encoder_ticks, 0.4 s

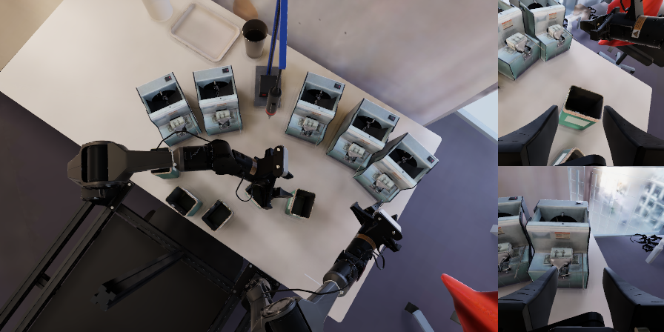R joints -27 93 -42 -38 -24 28, 404 -466 171, 88 -22 -43, -24 -97 2, 50. L joints -51 112 -96 -39 31 30, 302 -187 223, 23 -78 -59, -85 -45 26, 50. Camera 171 -138 989, 15 9 -98, 55 -84 1
1741,3110,1568,1619,1776,2363,50,1469,3328,957,1600,2398,2385,50

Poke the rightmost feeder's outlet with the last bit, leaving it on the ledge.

1737,3090,1572,1606,1801,2378,50,1469,3328,957,1600,2398,2385,50
